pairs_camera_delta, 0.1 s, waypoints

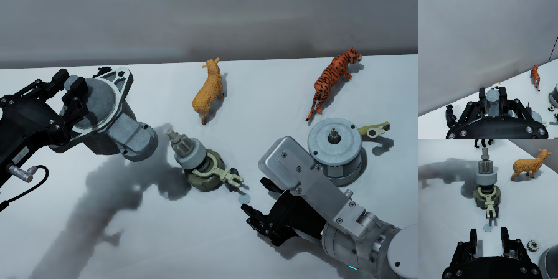R 70 78 725, -55 -18 81, 61 -76 24, 36. L -158 -59 619, 53 -69 48, 84 36 -41, 21. Camera 735, -22 -45 -87

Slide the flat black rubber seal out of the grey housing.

R: position x=+0 y=-2 z=+1 rotation rx=-0.2 ry=+0.1 rz=-0.2 grip=-1 | L: position x=-1 y=+0 z=+0 rotation rx=+0.1 ry=+0.1 rz=+0.0 grip=-21
